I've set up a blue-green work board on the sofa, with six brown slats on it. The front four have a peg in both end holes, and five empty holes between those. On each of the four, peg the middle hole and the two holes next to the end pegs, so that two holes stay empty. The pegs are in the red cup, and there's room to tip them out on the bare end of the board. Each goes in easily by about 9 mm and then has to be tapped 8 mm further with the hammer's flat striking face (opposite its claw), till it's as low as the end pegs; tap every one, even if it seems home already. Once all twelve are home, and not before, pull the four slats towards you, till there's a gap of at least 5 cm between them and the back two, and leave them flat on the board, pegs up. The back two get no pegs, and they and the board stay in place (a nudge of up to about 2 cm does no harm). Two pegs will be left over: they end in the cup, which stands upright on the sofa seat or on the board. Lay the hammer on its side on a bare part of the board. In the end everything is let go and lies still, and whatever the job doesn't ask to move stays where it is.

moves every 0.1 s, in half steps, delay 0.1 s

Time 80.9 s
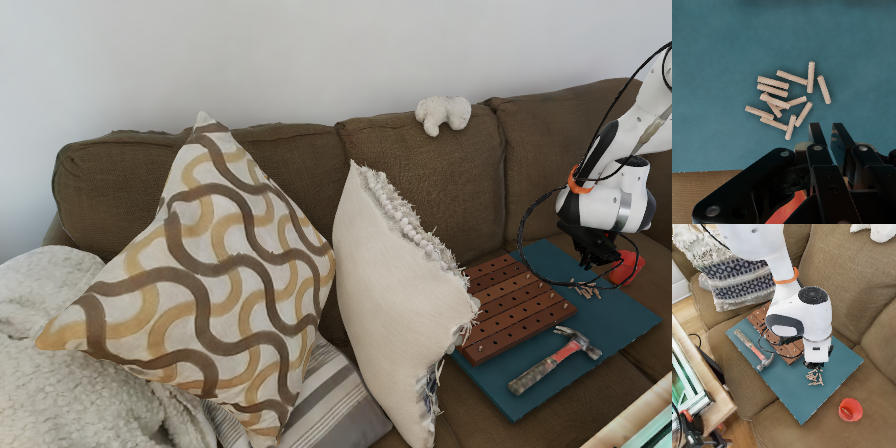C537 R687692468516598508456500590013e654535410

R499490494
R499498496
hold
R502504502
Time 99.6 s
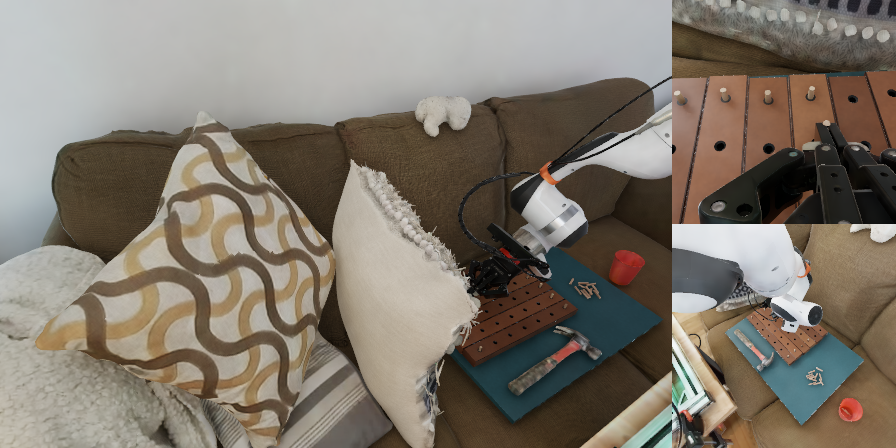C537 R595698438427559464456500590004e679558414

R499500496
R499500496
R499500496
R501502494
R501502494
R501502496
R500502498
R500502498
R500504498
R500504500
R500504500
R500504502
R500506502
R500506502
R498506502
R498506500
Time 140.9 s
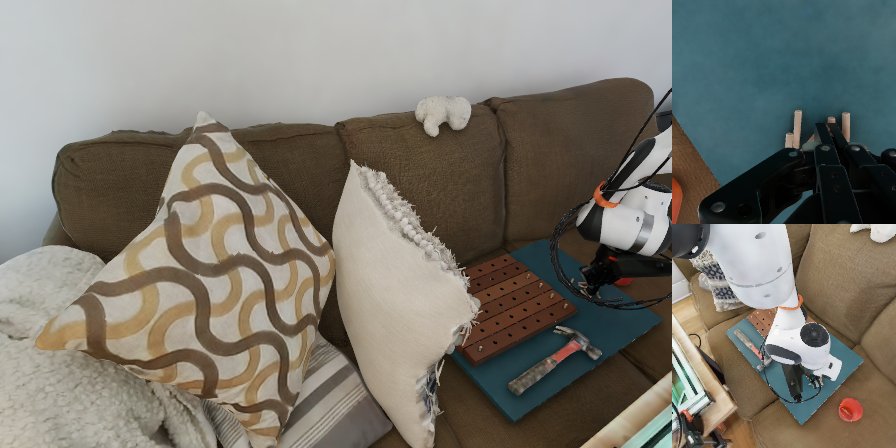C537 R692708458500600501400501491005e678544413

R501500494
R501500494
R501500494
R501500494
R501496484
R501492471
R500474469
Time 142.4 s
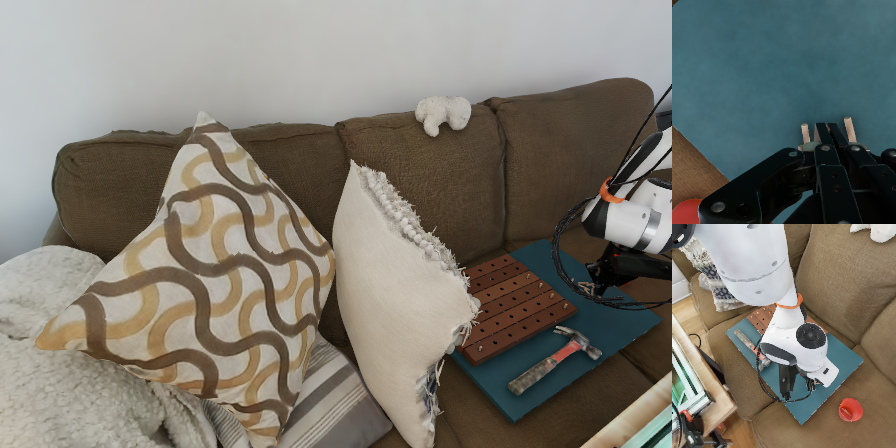C537 R694705456500600500402500520005e678540412

R491484552500562500496
R491488552500562500496
R493492552500562500496
R493496552500560500496
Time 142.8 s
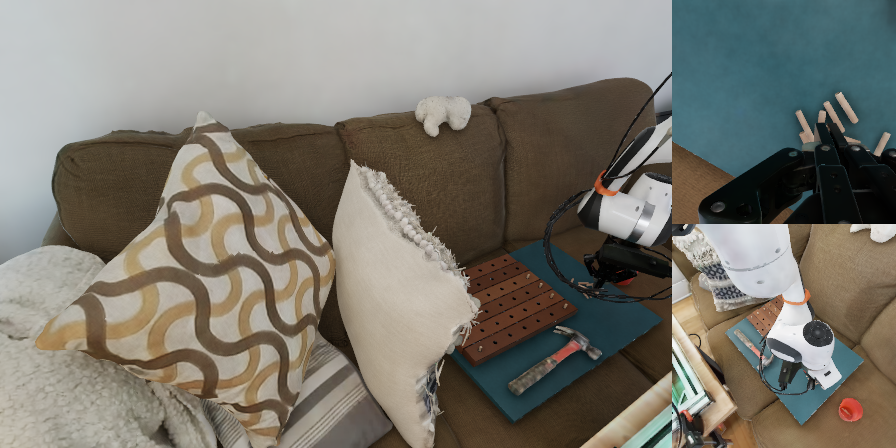C537 R695703460500600500414500551005e673541413

R493498552500560500496
R492500554500560500496
R492502554500562500496
R490502557502562500496
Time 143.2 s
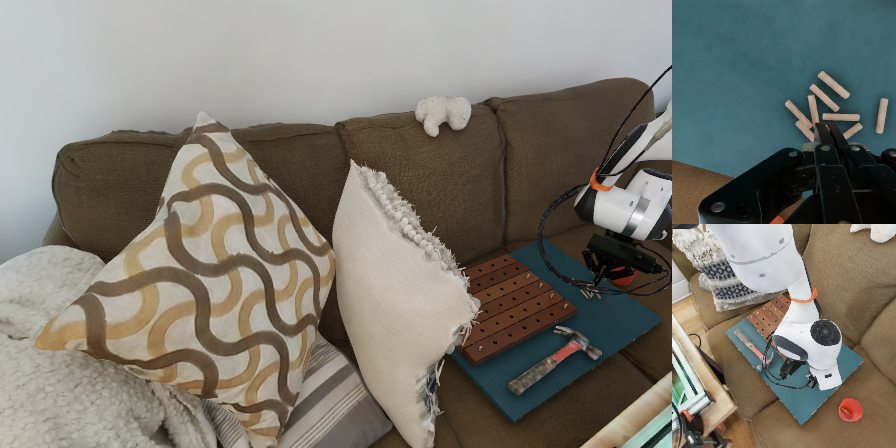C537 R696704464500600499432501573005e670542413

R488500557502560500496
R486500557502560500496
R486500557502560500496
R486500557502560500496
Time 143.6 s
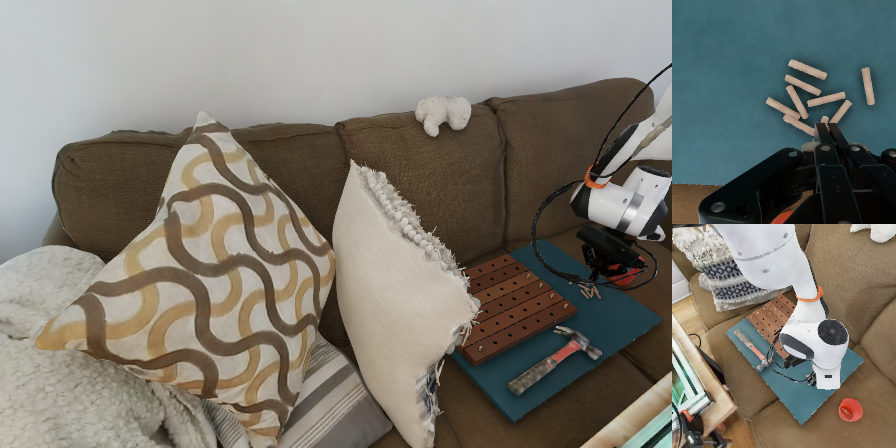C537 R696704468501600499456501590005e666545414

R484500558502560502496
R483506552502548502496
R482512546502534502496
R483516540500524502496
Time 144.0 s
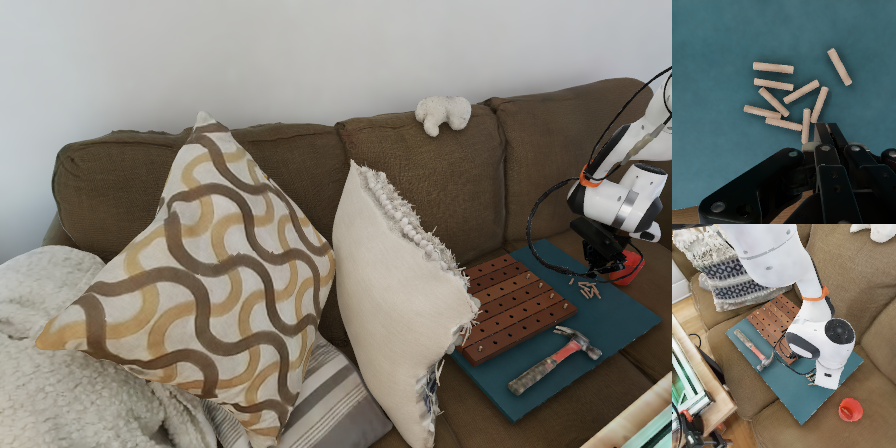C537 R697706471501600499476501597005e664548414

R482516536500516502496
R482516534502510502496
R480512532502506502496
R480508532502506502496
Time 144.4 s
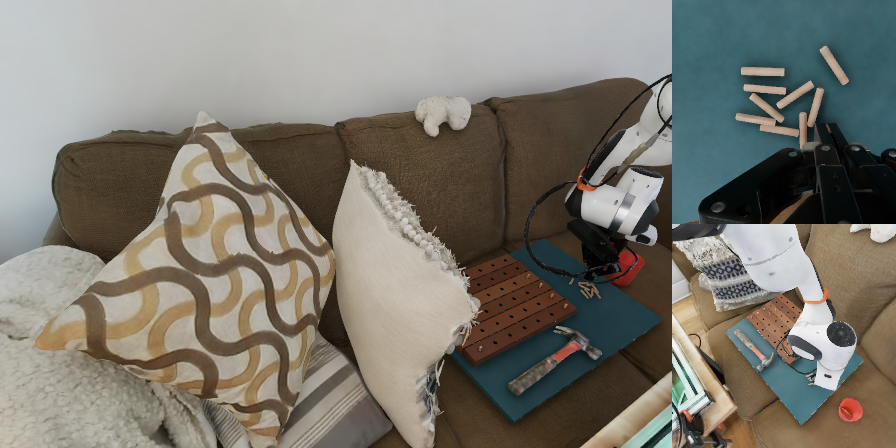C537 R697709471501600499479502598005e663551414

R480504532502506502496
R479504530503506504496
R479502530503506504496
R479498530503506504496
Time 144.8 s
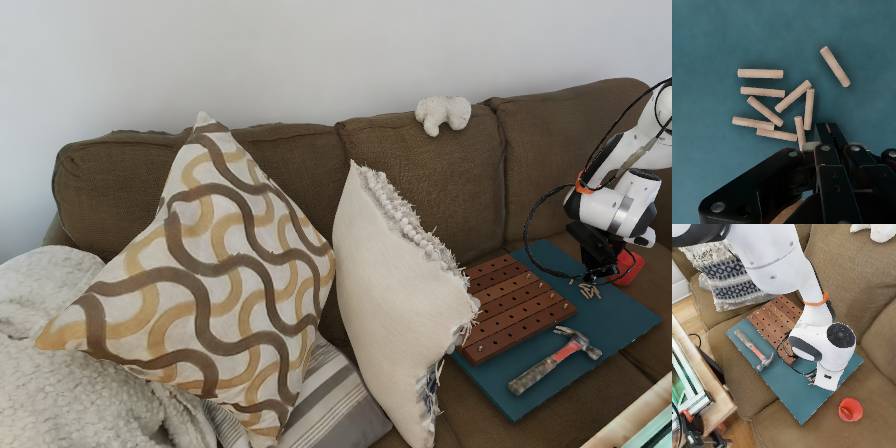C537 R697710472501600499479502598005e663553414

R479496530503504504496
R479496530503504504496
R479496530503504504496
R479496530503504504496
R479496530503504504496
R479496530503504504496
R479496530503504504496
R479496530503504504496
R479496530503504504496
R479496530503504504496
R479496530503504504496
R479496530503506504520
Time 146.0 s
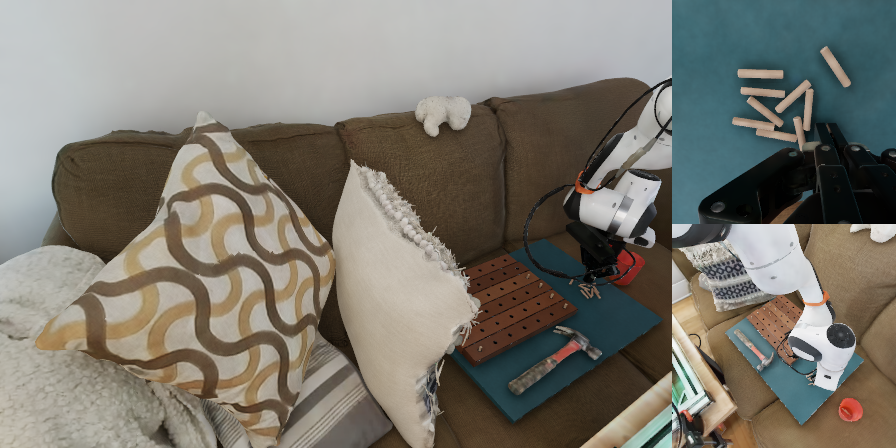C537 R697710472501600499479502598005e663553414

R479496530503506504520
R480496532503506504518
R478498533503504504508
R479496530506504489500
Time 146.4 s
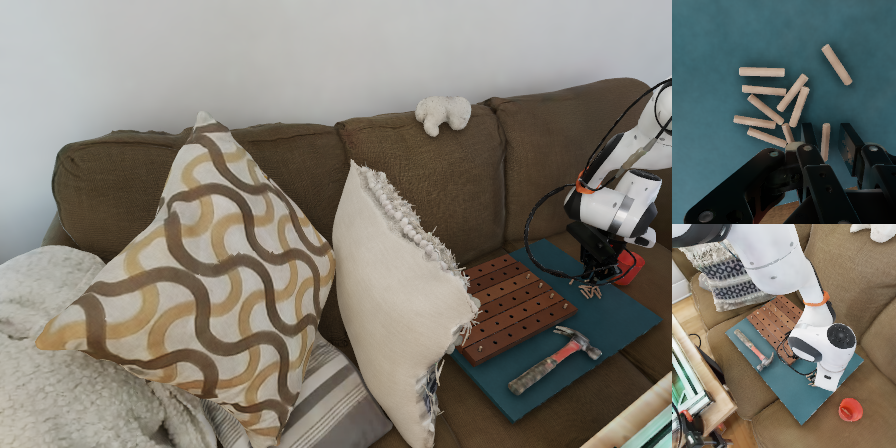C537 R698710471501600498479502598024e662553414

R482496526510504476500
R489494518511504461500
R494494509512502453500
R498492502511502451500
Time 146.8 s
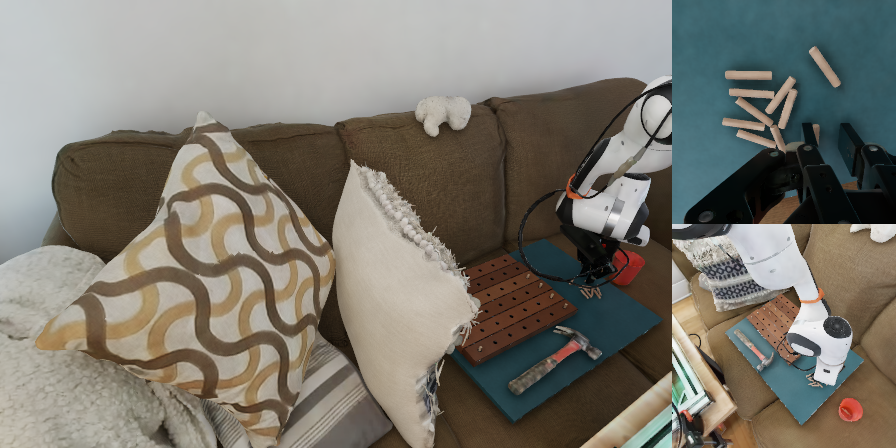C537 R697710473517598502481501598024e651557412

R502492500513500449500
R506492497513500451500
R509490494513500449500
R513490494513500449500
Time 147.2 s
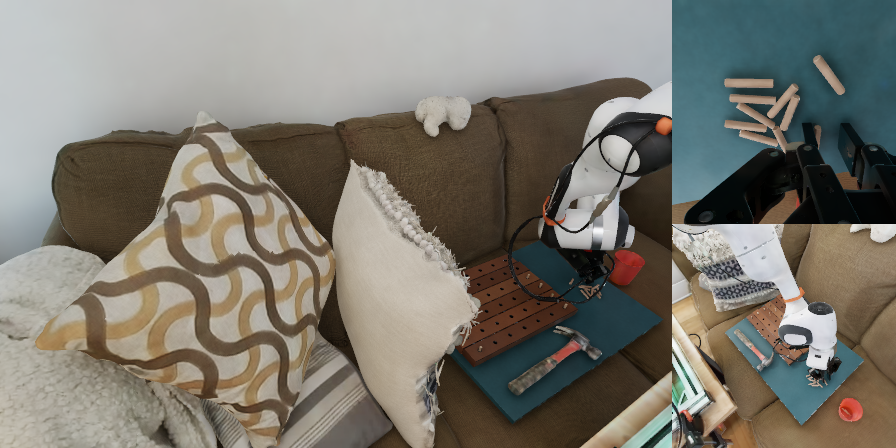C537 R697709472537593506481501598024e634565406

R515490495513500449500
R510490500509500462500
R507492503506500477500
R505494505502500489500e490512488
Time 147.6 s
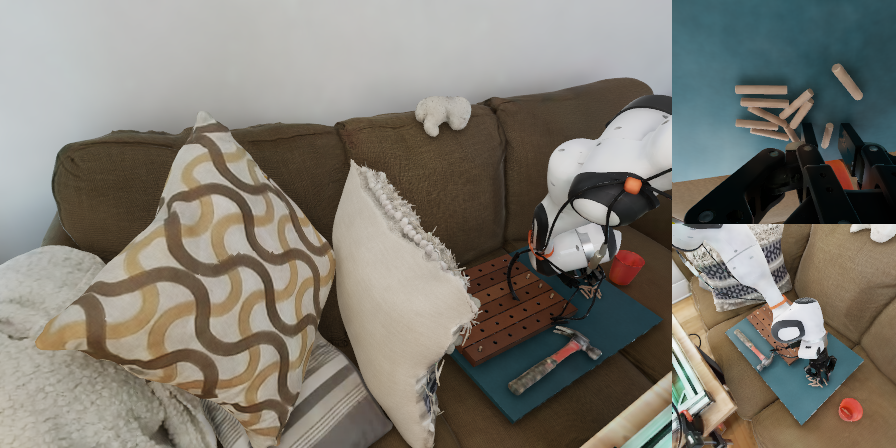C537 R698709471556582511480500598024e621576397

R505496505e507492507
R503496506
R501498506
R497500507
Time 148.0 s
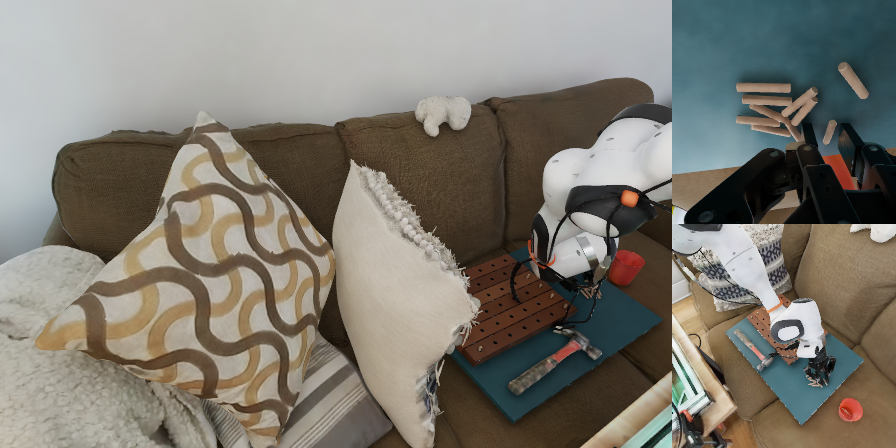C537 R700709471557581511480501598024e620578396

R493502505
R489502506
R489502506e510484512
R489502506e510484512
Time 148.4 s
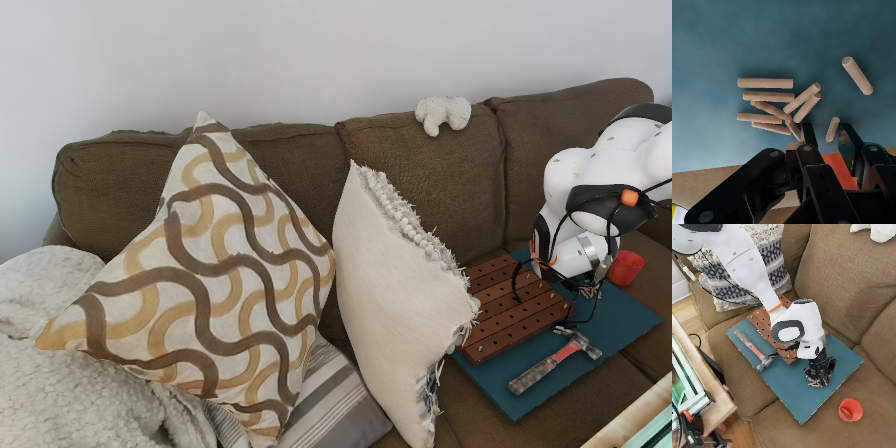C537 R700709471558581511480501598024e620577396

R489502506
R489502506
R489502506
R489502506
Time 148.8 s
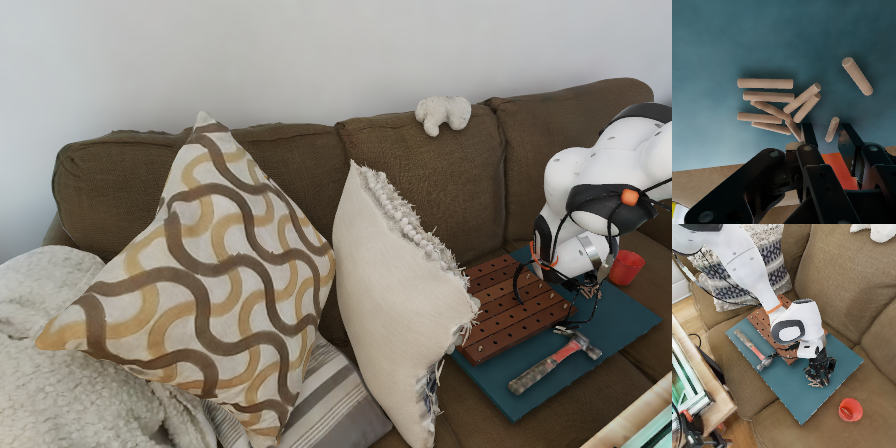C537 R700709471558581511480501598024e620577396

R489502506
R489502506
R489502506
R489502506
R489502506
R489502506
R485500509
R483498509
R483498509
R483498509
R483500509
R483500509
R483500509e515476517
R483502509e518476519
R483502509501504506500
R483502509501504508500
R483502507501502508500
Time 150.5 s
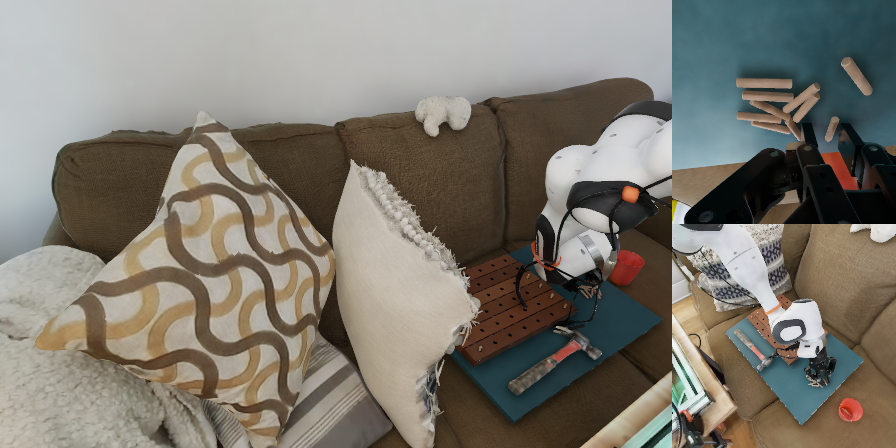C537 R700709471558581510481502598024e621576397

R483502507501500506500
R483502507
R485502507
R488500502
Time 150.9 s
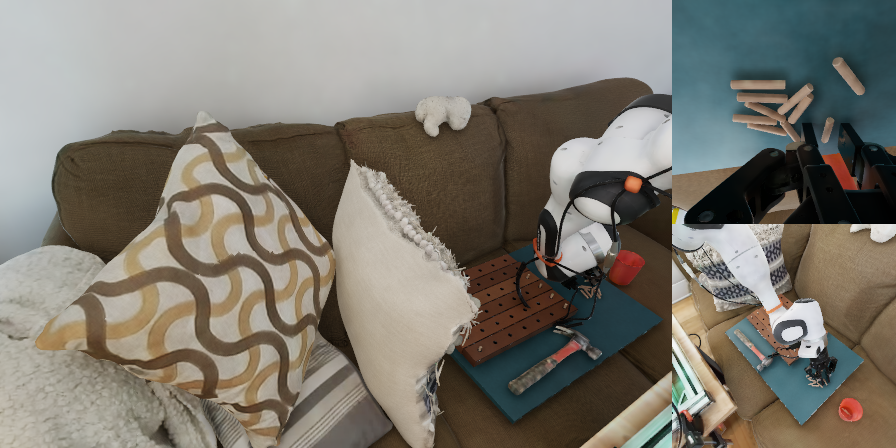C537 R699709472556582510481501598024e623574399

R492500499
R496500499
hold
hold
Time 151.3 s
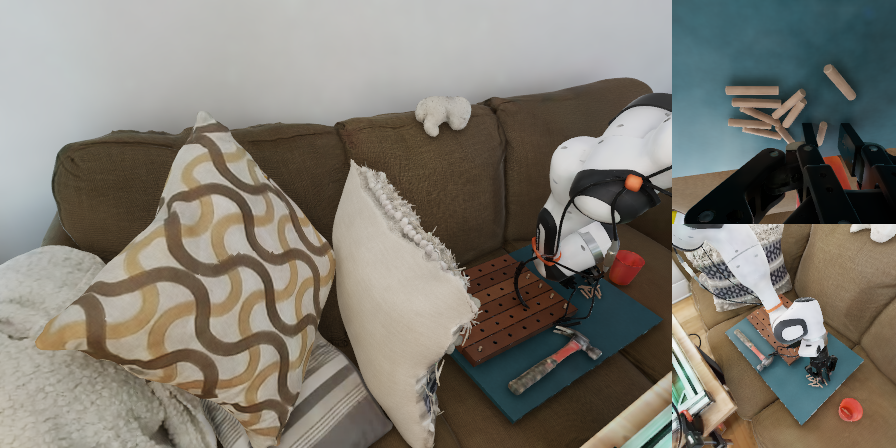C537 R698709472556582511481500598024e623574399

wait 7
R500500498500500498476
R500500500500500498476
R502500498500500498479
R506500497500502498490
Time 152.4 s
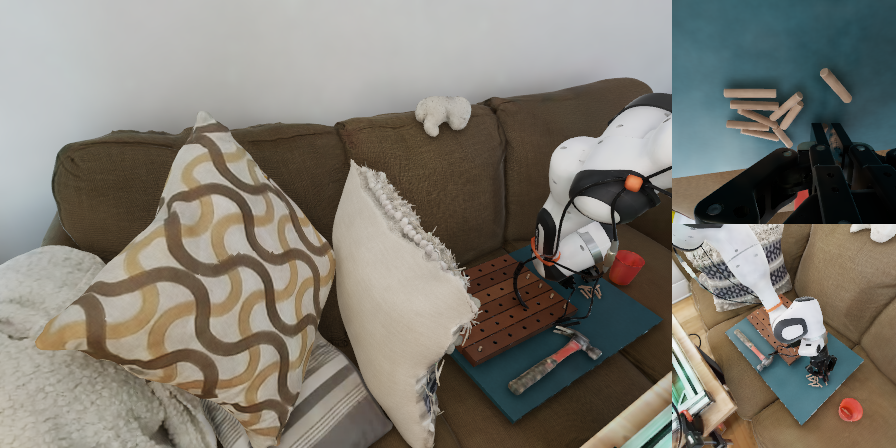C537 R697709473556582511480500598005e622574398

R509500496
R511500496
R511500496
R511500496
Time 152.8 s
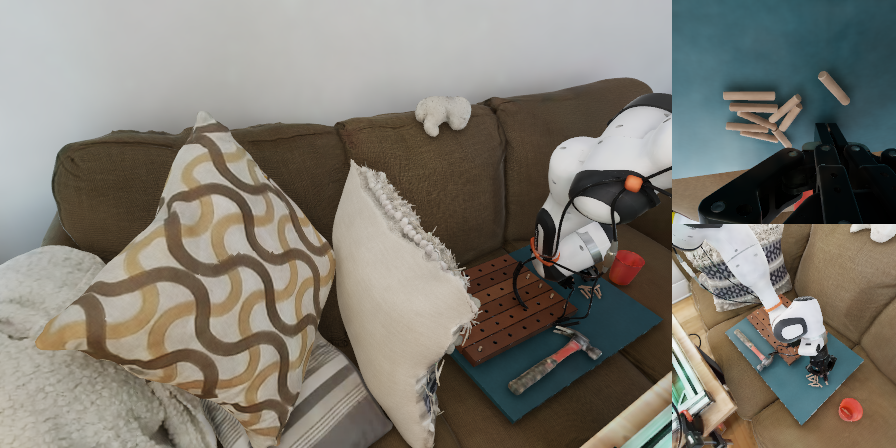C537 R697709472556582511481500598005e622574398

R511500496
R509500496
R510500498
R508500499
R508500501
R506500501
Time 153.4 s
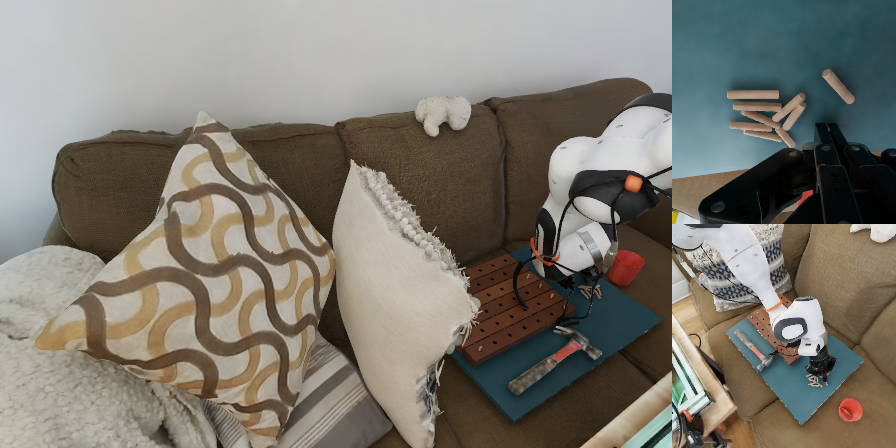C537 R698709472556582510482501598005e622574398

R506500501
R505500503
R503500504
hold
hold
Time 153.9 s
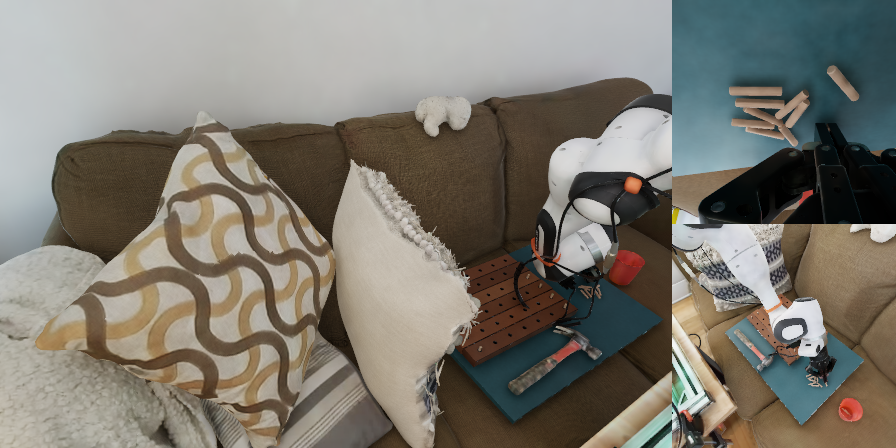C537 R698709472557582510482501598004e622573398

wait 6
R496476503
R494452499501498504496
R469422485497498515496
R439394469493496526496
R407382446487494541496
R381380429481494552496
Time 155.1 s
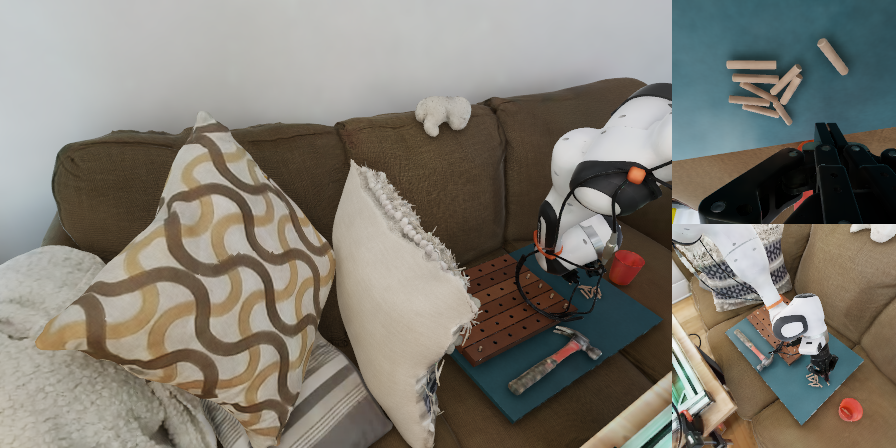C537 R694699471552585509480501598004e623562400

R399406437484494546496
R401424439486494545496
R403442437486492545496
R409458436487492541496
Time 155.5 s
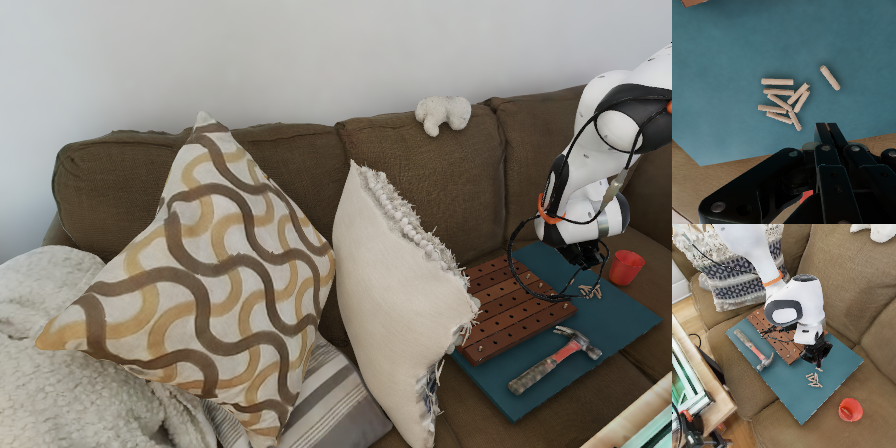C537 R684692465536593504480504598004e628545402

R405464436488490543496
R401464439490490545496
R407464446492490542496
R405462447492490542496
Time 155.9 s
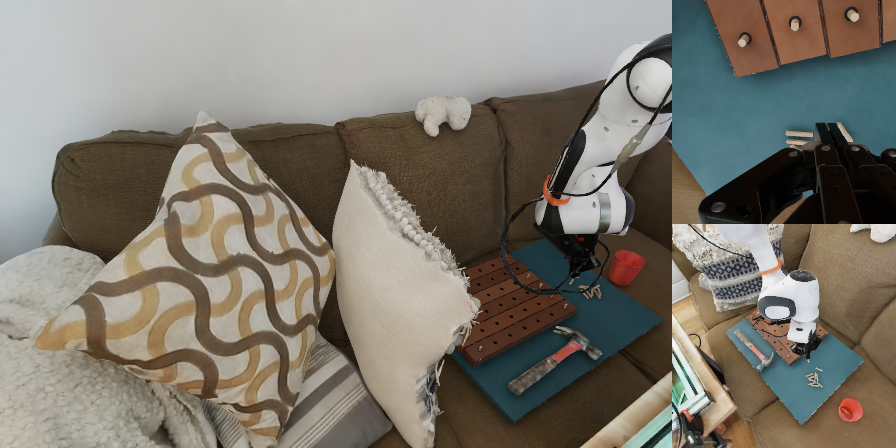C537 R672693457518598497477507597004e638534404

R405460447492490544496
R409460450491490540496
R409460448491490540496
R406460444492488542496
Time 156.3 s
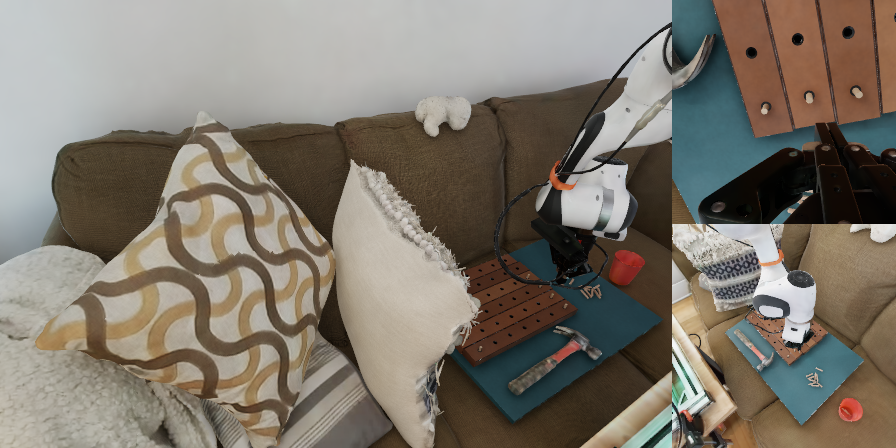C537 R658693450498600492474507596004e651529406

R411460445491488538496
R411460445491488540496
R410460443489488541496
R417460448491490538496
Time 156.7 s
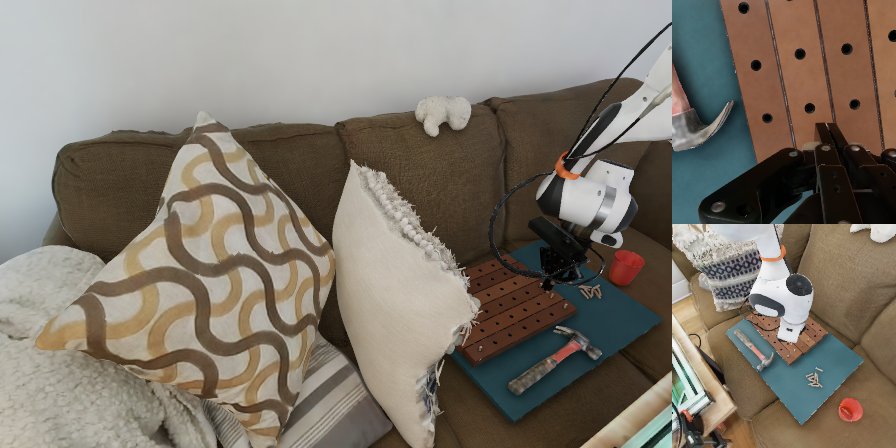C537 R647694444482597487470507595004e660527408

R417460446491490538496
R414462445491490540496
R421466448493488538496
R419472448493488538496
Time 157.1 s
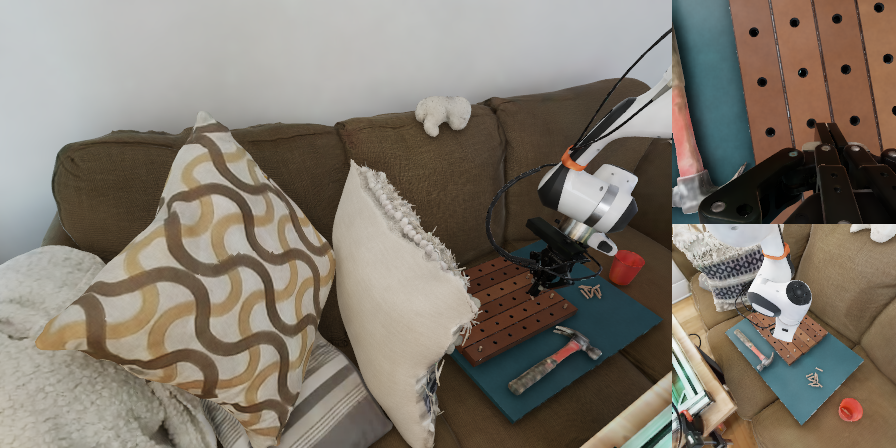C537 R635691437464591481467507594004e669527408

R417476446491488538496
R421480450492490536496
R418482452493490538496e554524504
R414482453493492540496
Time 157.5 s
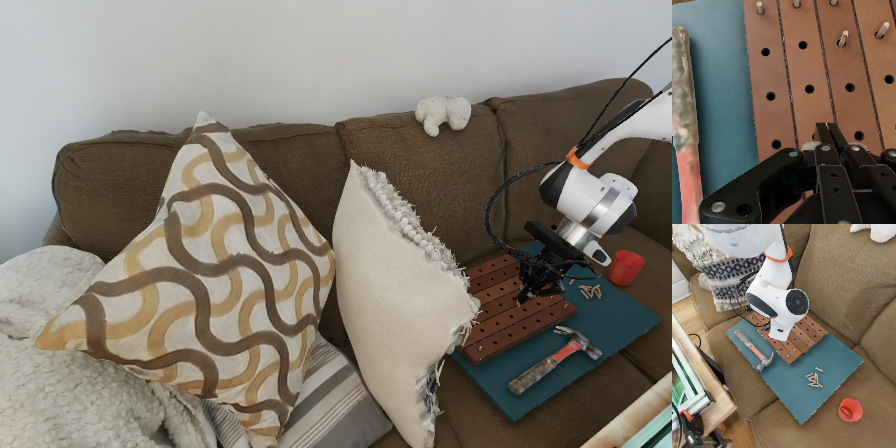C537 R624691430450582474463507593004e676531409

R419484460495492538496
R420490464495492540496
R425496467495492538496
R434498476496494533496
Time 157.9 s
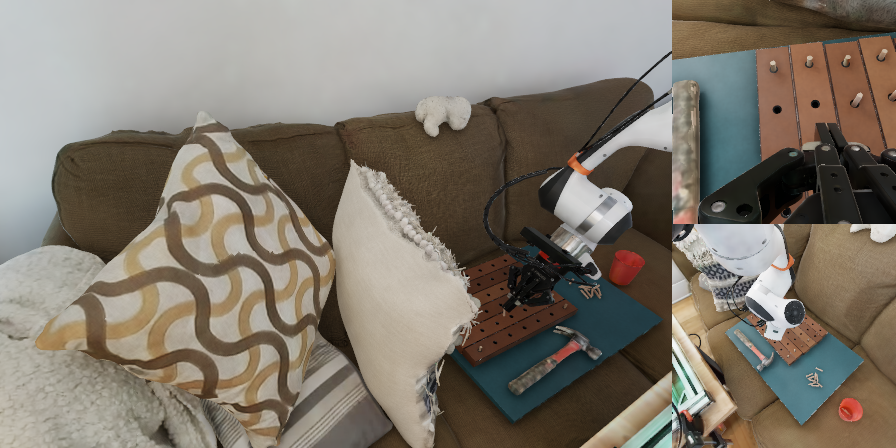C537 R613691423437571468460505591004e682537411

R448508483497494529496
R457512490499494527496
R466514492498494525496
R471510495500496520496
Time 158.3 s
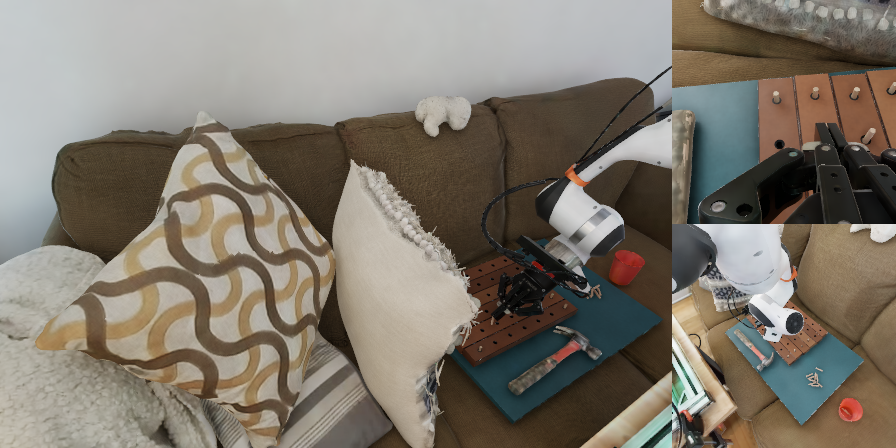C537 R607694419429561465459504591004e685546412

R482508499503496514496
R488504502504494509496
R490498502505494507496
R492494501505492505496
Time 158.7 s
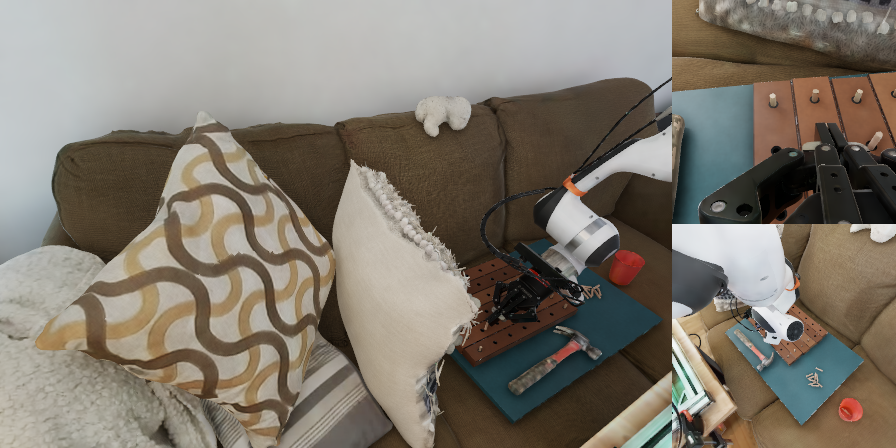C537 R605698419426558465459503591004e687552413

R494492501505492505496
R496492499505492503496
R498490498505492503496
R497490496505492503496
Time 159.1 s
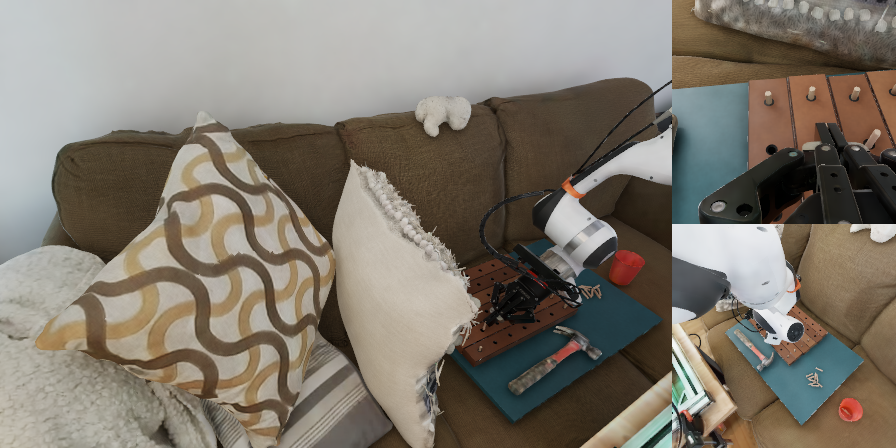C537 R605699420425557466460502592004e687553413

R497490496505492503496
R499490496505492503496
R499490496505492503496
R499488496505492503496
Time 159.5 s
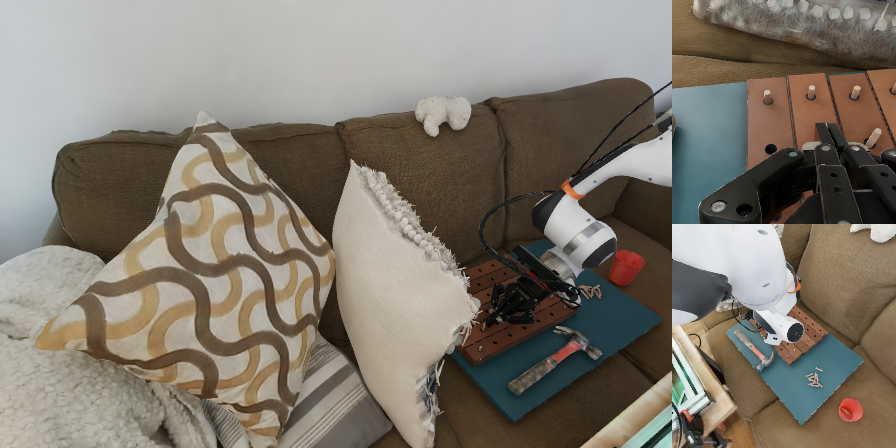C537 R605699420425557466460502592004e687554413

R499488496504492501496
R499488496504492501496
R499488496504492501496
R499490496504492501496
R500490498502494502496
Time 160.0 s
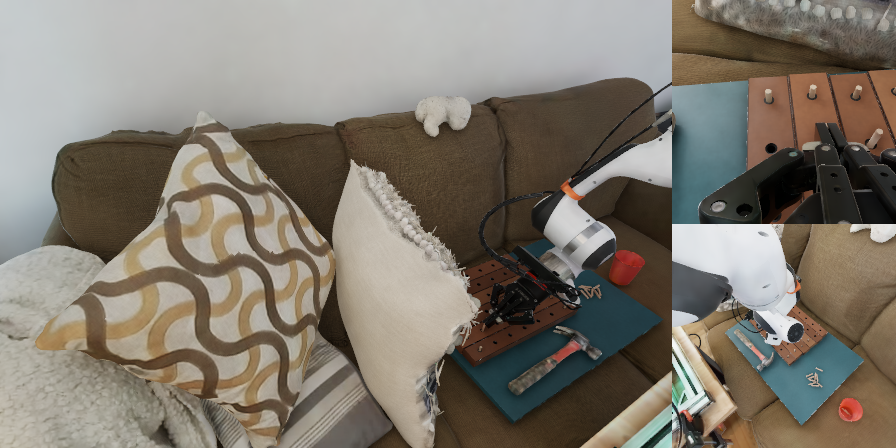C537 R605700419426557465458501591004e687554413

R500490498
R500492500
R500492500
R500492500
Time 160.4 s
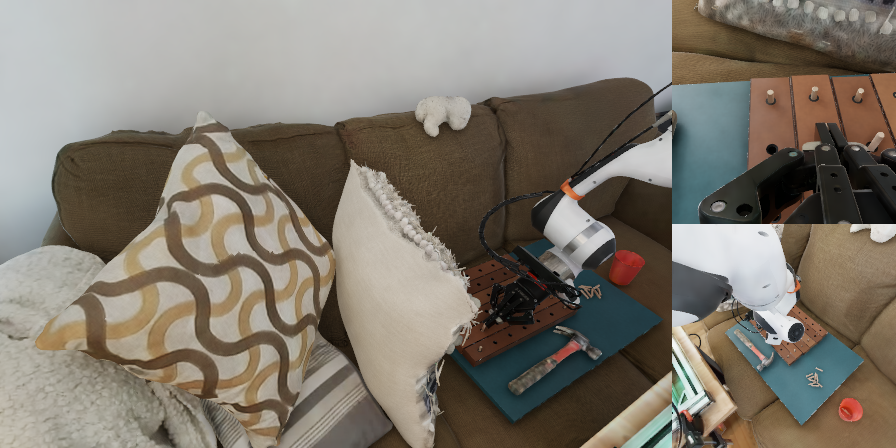C537 R605699419426557464457500590004e687554413

R502492500
R502494500
R502496500
R502496498
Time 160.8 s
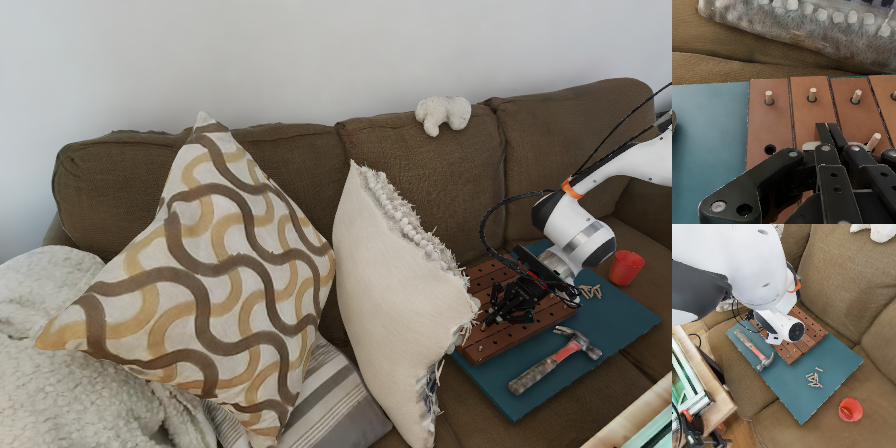C537 R605699420426557465457500590004e687554413

R501498496
R501500494
R501500494
R501500496
hold
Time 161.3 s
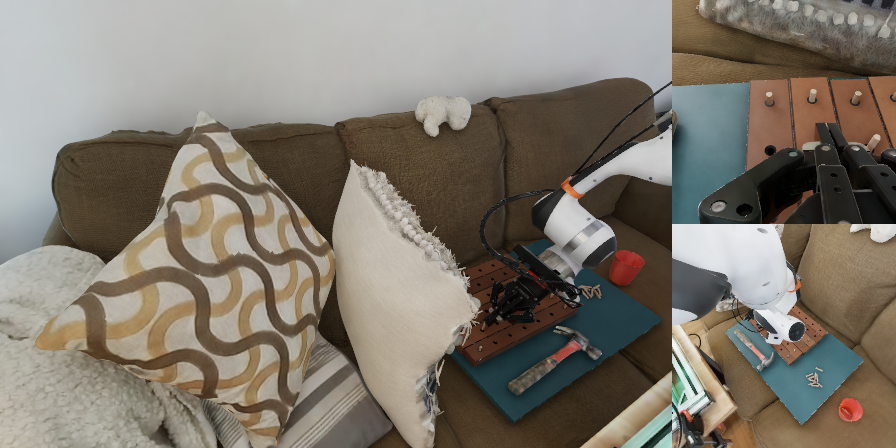C537 R605698419426557464456500590004e686553413

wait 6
R502504500
R502504500
R502504500
R502506500
R500506500
R500506500
R500506500
R500506500
R498506502
R498506502
R498506502
R498508502
R498508502
R498508502
R496508503
R496508503
R496506503
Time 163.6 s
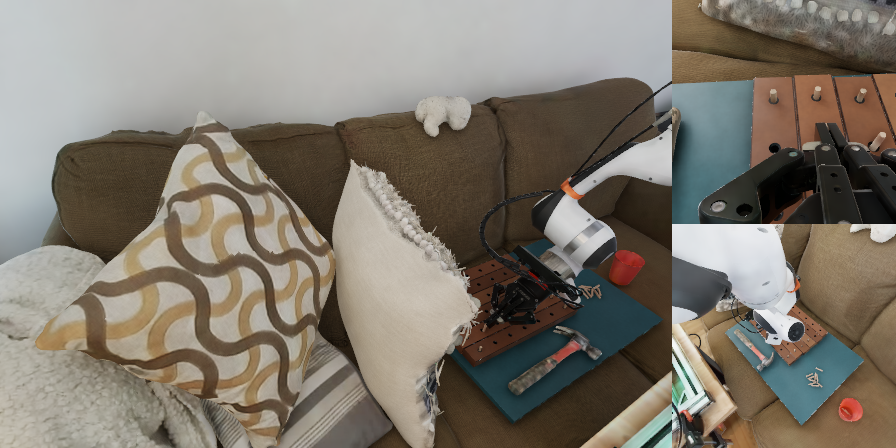C537 R605699419426557464456500590004e686554413

R498506502
R498508502
R498508502
R498508502
R498508502
R498510502
R498510502
R496512503
R498514502
R498516502
R498518502
R498520502
R498520502
R498520502
R498520502
R500516498
R502506498
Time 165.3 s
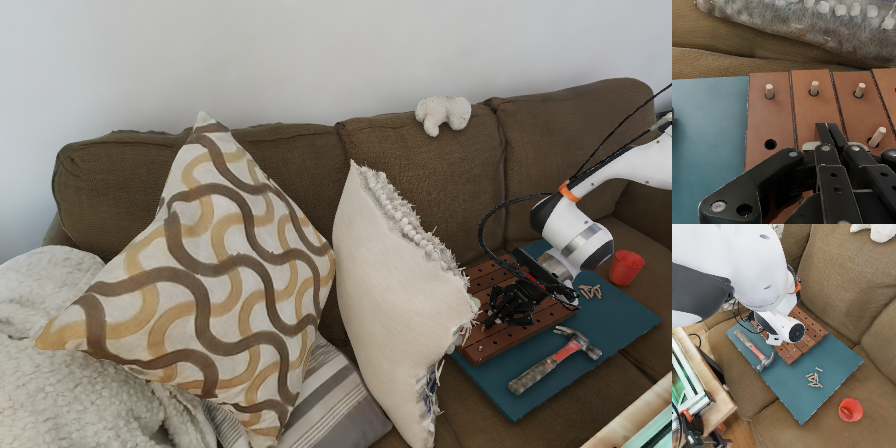C537 R605702419426557464457501590004e686556413

hold
hold
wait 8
R502496500500500500514
R502496500500500500509
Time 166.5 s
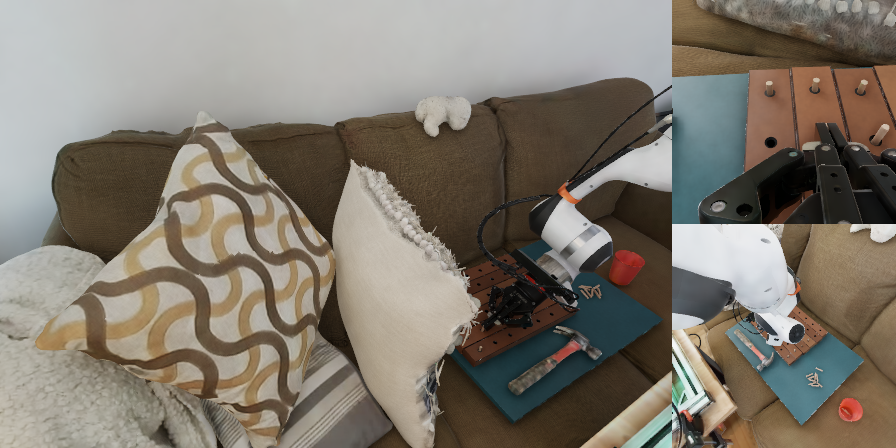C537 R605702419426557464457500590010e686557413

R502496500500500500508
R498496500
R505472505
R514450510502498500500
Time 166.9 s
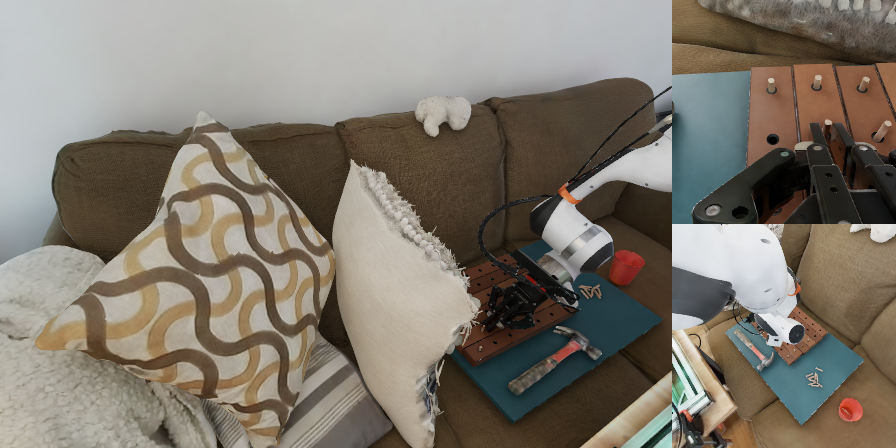C537 R605702420426557464457500590013e686555413

R537436524507496493500
R557426532510494488500
R560432529508494488500
R571440532509492484500
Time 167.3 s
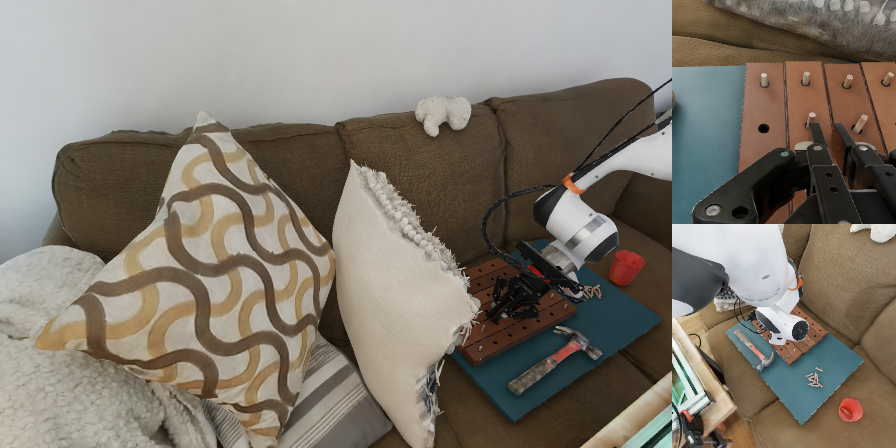C537 R612696426430563466454496589013e686548412

R577450530509492480500
R582456534510492478500
R584464537512490475500
R583470540511490473500
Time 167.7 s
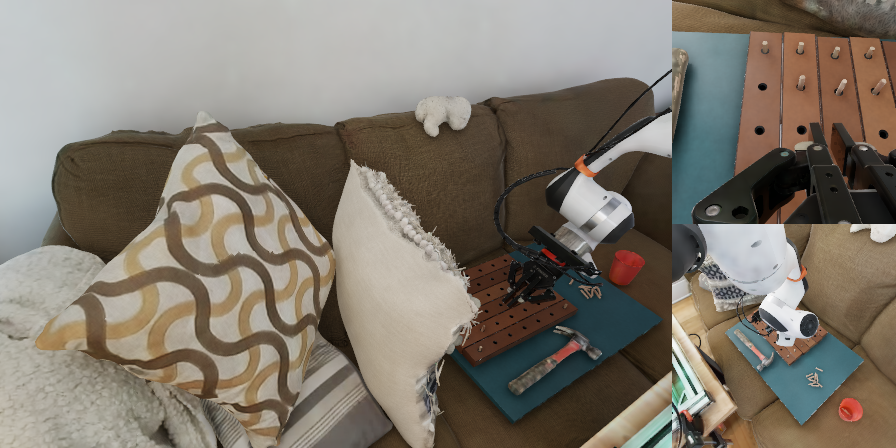C537 R624691433437571468449494586013e685539411

R581476540513490473500
R579482542513490473500
R581488542513490473500
R581492544513492473500
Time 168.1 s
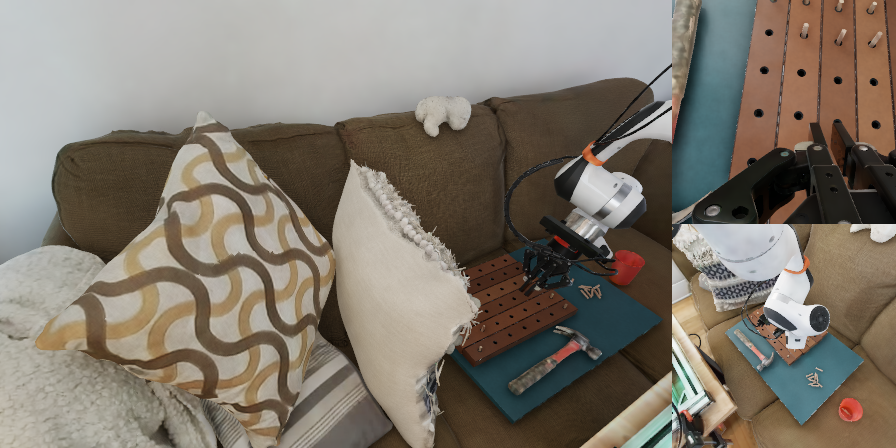C537 R635690440447579470444494582013e683533409

R582494548515492473500
R581496552516492475500
R579498554516492475500
R579498554516492475500
